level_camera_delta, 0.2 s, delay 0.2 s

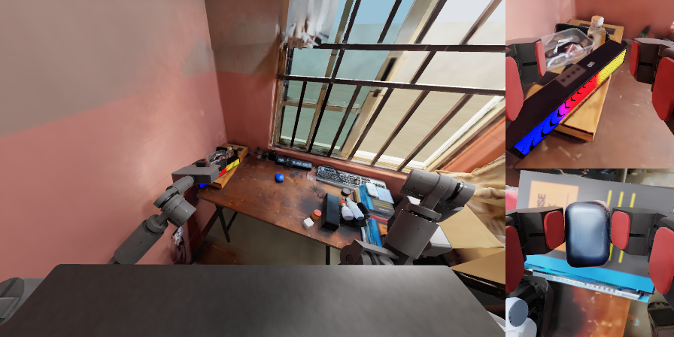R 674 704 253, 35 93 8, -21 17 -96, 42. L -236 560 662, 9 43 90, 100 -1 -10, 106. Base. Head 0 43. Camera 795, 0 68 73, 100 0 0

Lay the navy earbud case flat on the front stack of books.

R498484507500499499533 L500500500500500500500 B500500500 E500500
